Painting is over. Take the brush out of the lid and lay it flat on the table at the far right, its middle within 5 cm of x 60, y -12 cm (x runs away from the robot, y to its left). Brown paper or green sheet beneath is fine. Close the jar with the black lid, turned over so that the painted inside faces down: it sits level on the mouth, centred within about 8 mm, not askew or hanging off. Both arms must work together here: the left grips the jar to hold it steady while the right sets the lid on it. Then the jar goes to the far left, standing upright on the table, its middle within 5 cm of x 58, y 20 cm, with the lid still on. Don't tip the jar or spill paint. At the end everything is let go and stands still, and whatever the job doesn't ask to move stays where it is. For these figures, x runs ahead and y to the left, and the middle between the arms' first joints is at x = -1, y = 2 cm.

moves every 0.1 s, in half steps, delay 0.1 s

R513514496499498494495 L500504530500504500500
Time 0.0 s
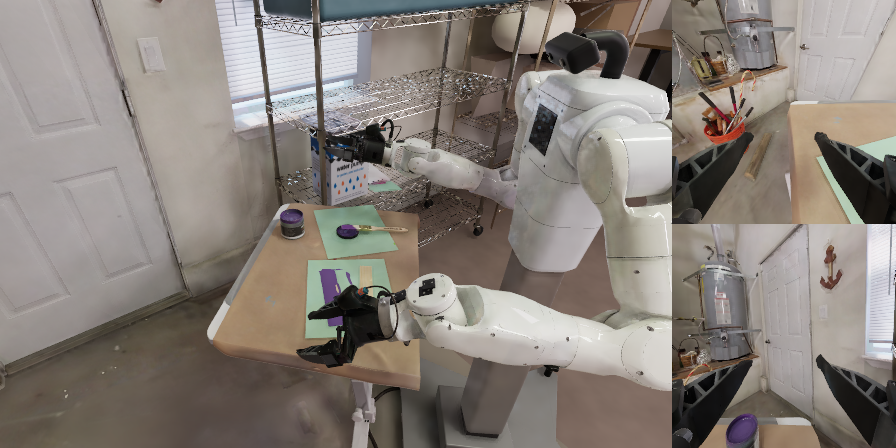C533 R492599518402488515515503599084e634627499 L485641372413545520521498598085e617617345

R523526491500498486495 L500506561500506500500
R530530490500498484500 L500508577500508500500
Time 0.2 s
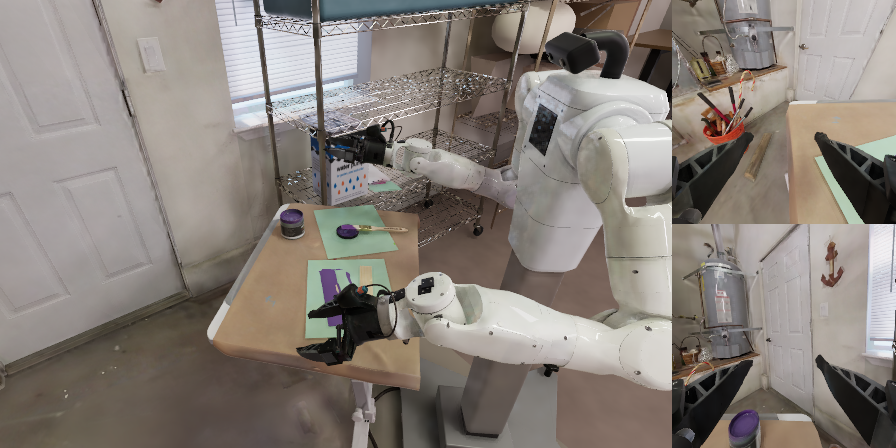C533 R494603517401493514514503599081e636626499 L485642377414546521523498597085e617618346

R530526490500498484495 L500506579500510500500
R529530492500496484495 L500506579500510498500
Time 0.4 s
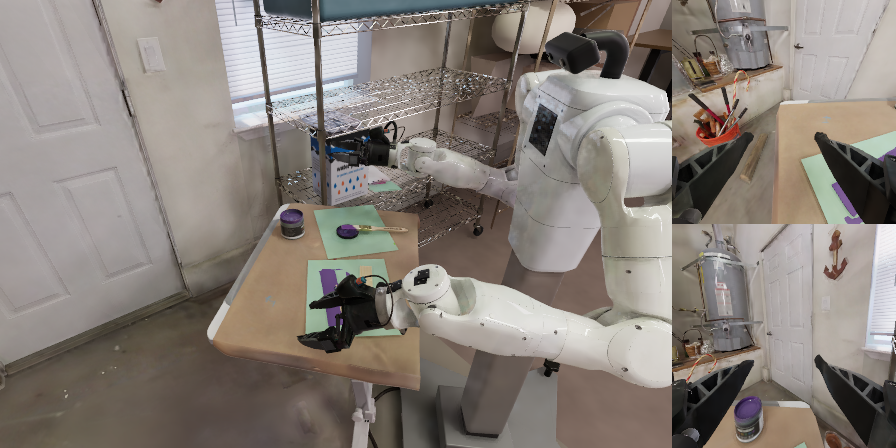C533 R497606516401499514514502599079e639626499 L485643384414546524526499597085e615619348

R529528492500496484500 L500506577500508498500
R529530492500498484495 L500506577500508500500
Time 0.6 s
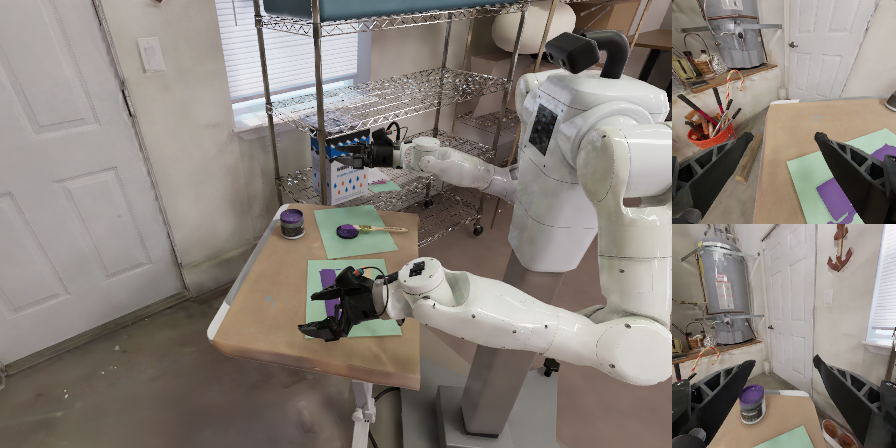C533 R500609515401505512512502599076e642625500 L485644391415546526528498596085e613620350

R530528490500498484495 L500506579500510500500
R530530490498498484500 L501508575500510498500
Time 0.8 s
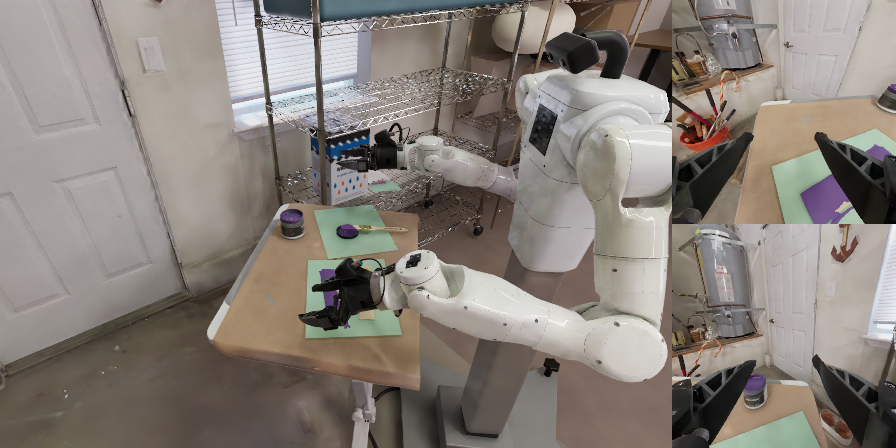C533 R502612513401511511511501599072e645625500 L485644399416546529531499595085e611622353

R530528490498496486494 L501510573498508498500
R530530490500496484495 L501510575498508500500
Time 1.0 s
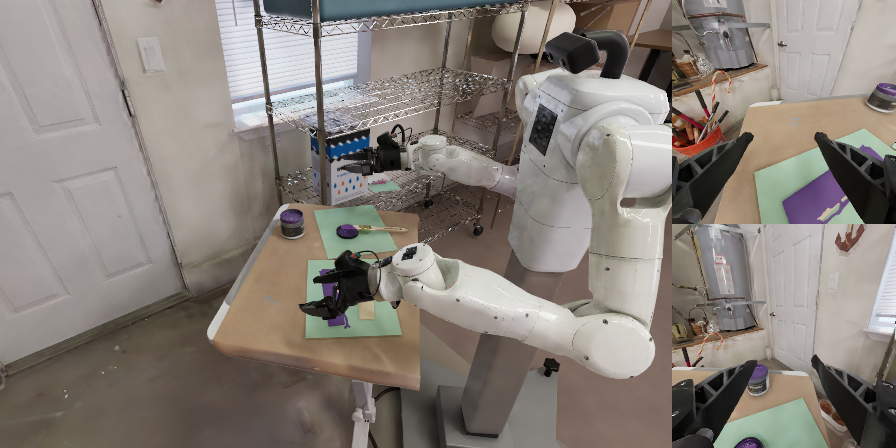C533 R505615512402516510510501599069e647624500 L485645406417547530534499594085e609623355

R529530492500498484500 L500510577500508500500
R527526491500498484494 L501510575500508498500
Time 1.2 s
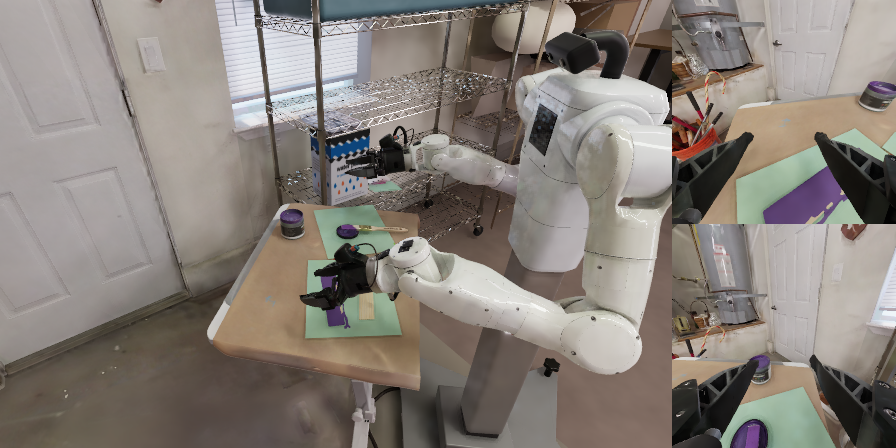C533 R508618511403522509509501600067e649624500 L485646414418547532536499593085e607624358

R529530492500496484494 L501510575500508498500
R527528491500496486500 L499510572498508500500
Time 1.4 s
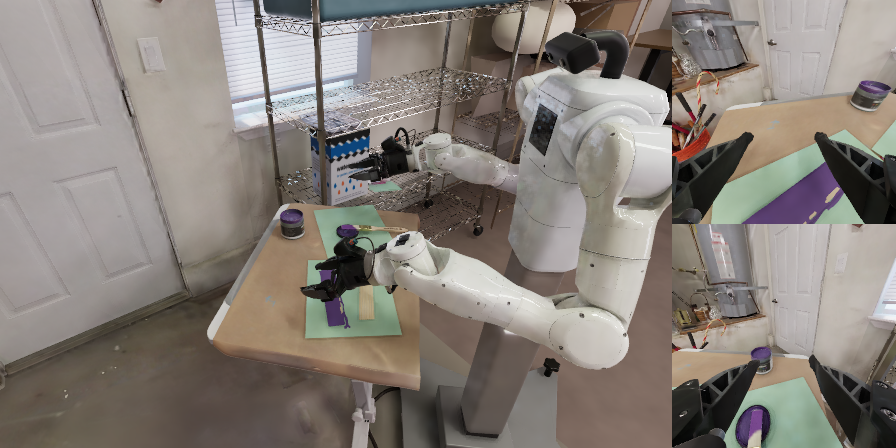C533 R511621510404528508508500600062e651623501 L484646421419547535539499592085e605625361

R530530490500498484495 L501510575498508498500
R530530488500498484495 L500510577500510498500
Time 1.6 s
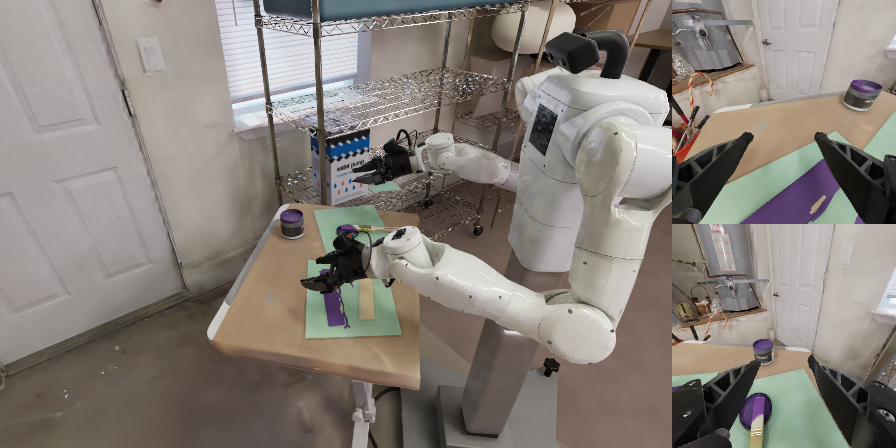C533 R514625509406533507507500600060e653622501 L484647428420548536541500591085e603625365

R530528488500496484500 L501508575500510500500
R530530488498496484495 L501510573498508500500
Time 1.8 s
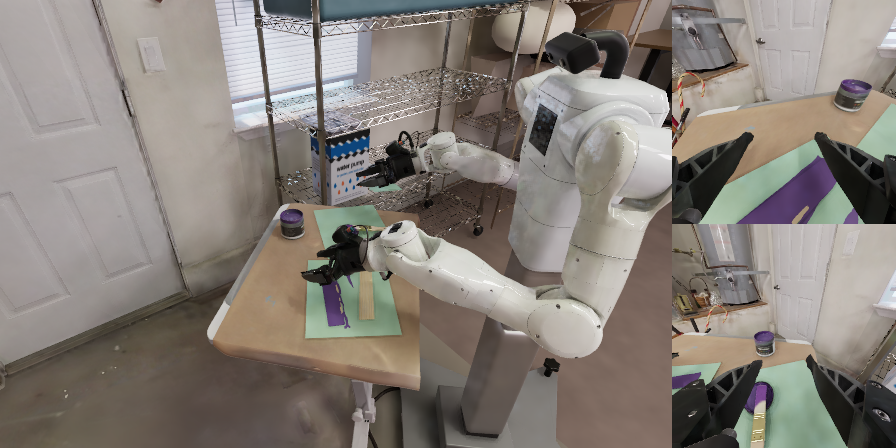C533 R517628508408539506506499600058e655621501 L484648435421548539544500590085e600626368

R528528489498496484495 L501510575500508498500
R528530489500496484500 L501510575500508498500
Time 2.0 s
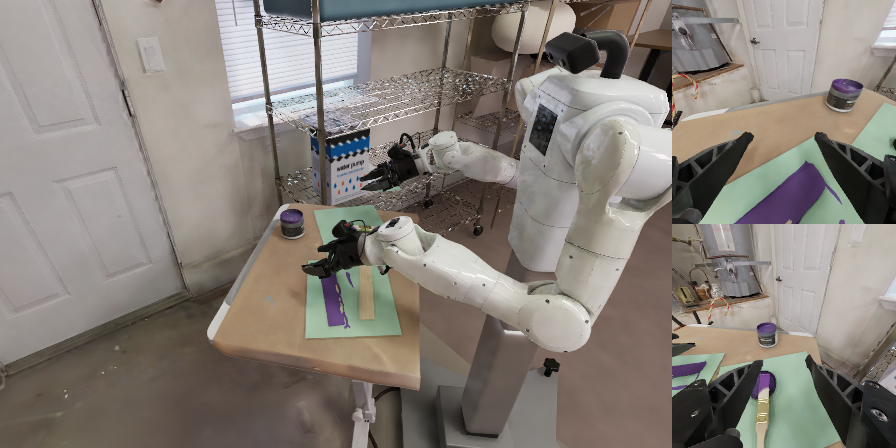C533 R520631507411545504504500600054e656621502 L484649443423548541547499588085e598626372

R528528489500498484494 L501510573498508500500
R530530488500498484495 L501508575498508500500
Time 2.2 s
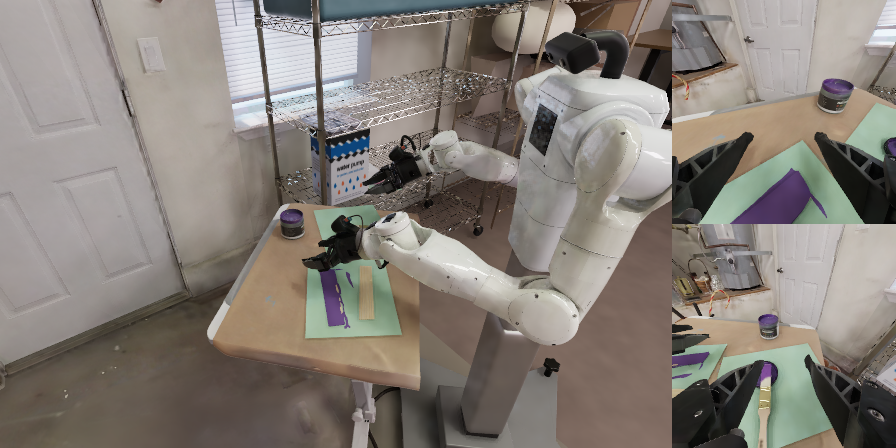C533 R523634506413550503504499600051e657620502 L484650450424548543549500587085e596626376

R528528487500496484500e512490518 L501510573498508498500
R530532488498496484495e511488524 L499510572500508498500
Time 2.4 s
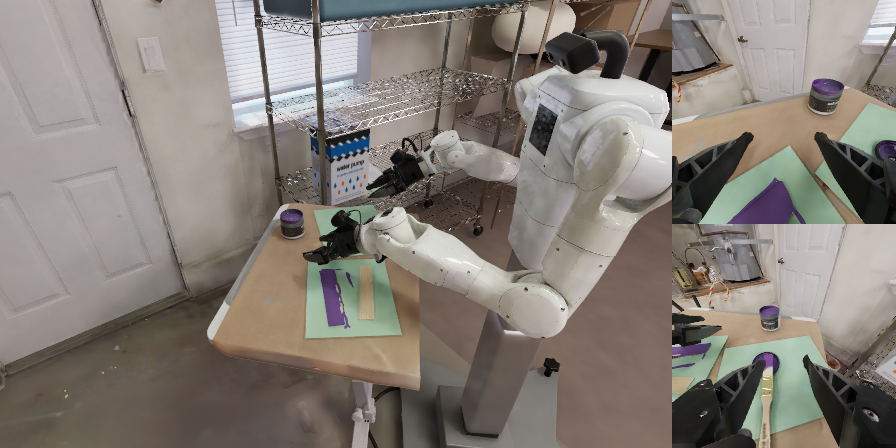C533 R526637505416555502503500600049e658619503 L484651457425549545551500586085e594626380

R530530488500496484495 L499510572500508500500
R528530487500496484500 L501508569498508500500
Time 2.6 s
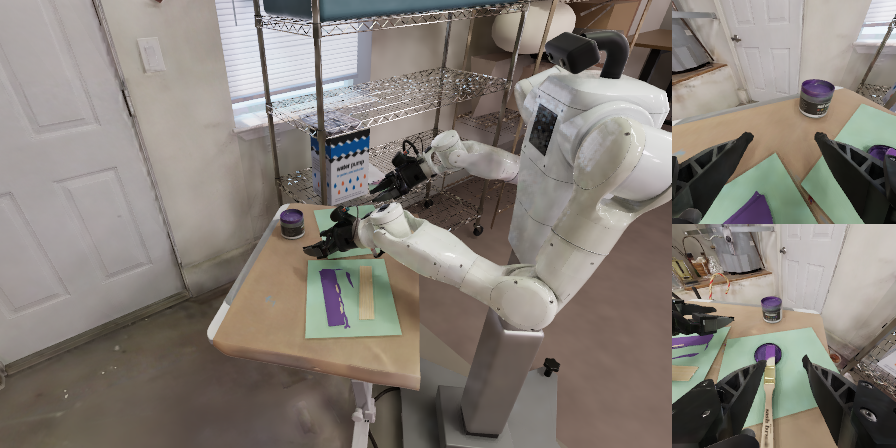C533 R529641504420560501501500600045e659619505 L484651464426549547554500584085e591625384

R515516492499498490500 L502506545498506500500
R513514494499498494494 L500504534500504500500
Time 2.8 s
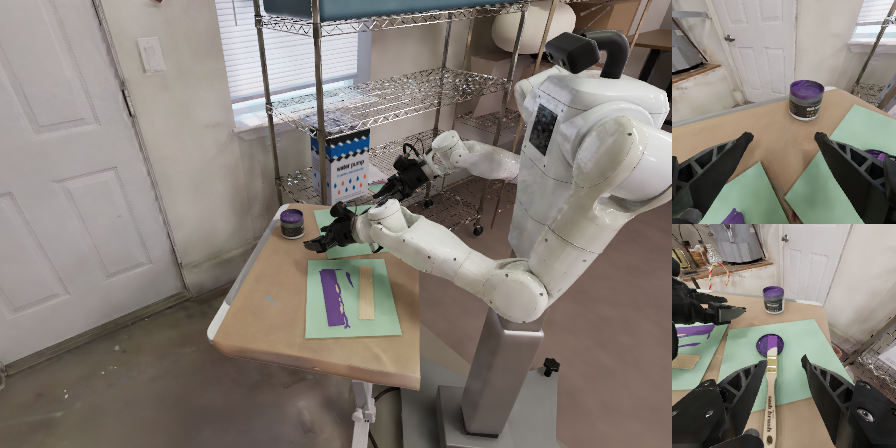C533 R531643503422563501500500600044e659618505 L484652470428549548556500583085e590625386

R513514492499498494494e504492519 L500508532500504498500
R515514492499498492500e503490523 L501504536
